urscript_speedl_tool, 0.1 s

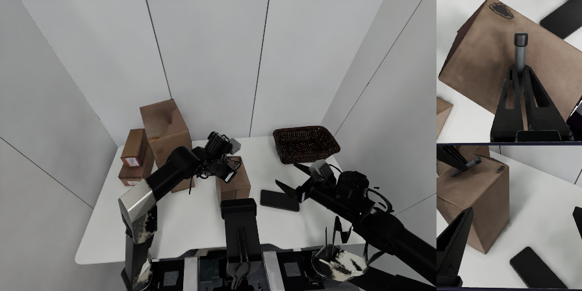R 210 512 326, -61 25 75, 78 0 63, 96. L 27 561 382, 46 78 43, 67 1 -74, 9. Camera 799, -2 75 66, 100 3 0

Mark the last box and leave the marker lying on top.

speedl(in_tool([-0.004, 0.001, 0.001, 0.00, 0.00, 0.00]), a=5) # right
rq_move(0) # right
speedl(in_tool([-0.005, 0.005, 0.000, 0.00, 0.00, 0.00]), a=5) # left
rq_move(255) # left
